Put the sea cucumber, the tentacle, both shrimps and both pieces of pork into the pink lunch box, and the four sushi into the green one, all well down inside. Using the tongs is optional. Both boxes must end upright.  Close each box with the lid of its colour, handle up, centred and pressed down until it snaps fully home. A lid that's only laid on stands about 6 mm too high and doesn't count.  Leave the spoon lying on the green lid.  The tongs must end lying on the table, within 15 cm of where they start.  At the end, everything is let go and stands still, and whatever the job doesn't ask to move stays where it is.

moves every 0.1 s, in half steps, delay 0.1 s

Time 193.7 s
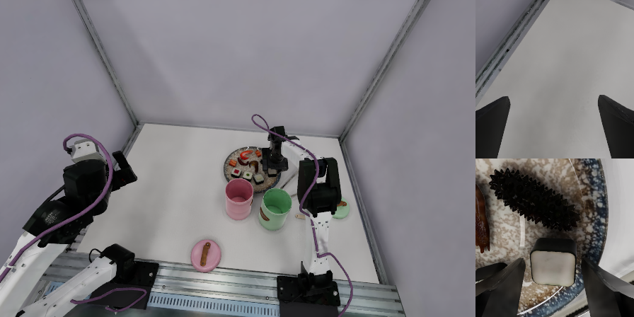C551 R548702391495594534600505502057 L407633348466533588592492539090

R504500498
R504500498
R504502498
R504502498
R504500498
R504502498
R504500498
R504500498500500498460
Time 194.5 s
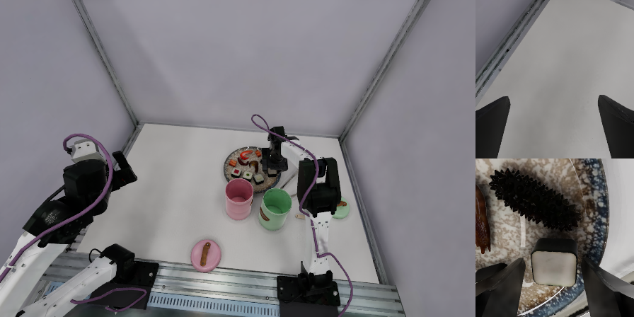C551 R548702391495594534600505501057 L407633348466533588592492539090

R504502498500500498460
R504500498500500498460
R504500498500500500460
R504500498500500500460
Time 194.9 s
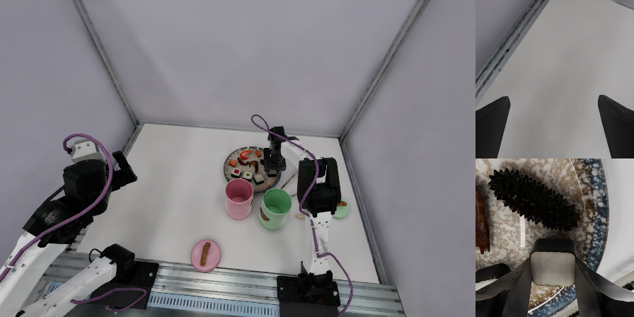C551 R548703391495594534600504501040 L407633348466533588592492539090

R504500498500500500460
R504500498
R504500496
R504500496
R504500496
R504500496
R504500496
R504500496
R504500496
R506500496
R504500496
R504500496
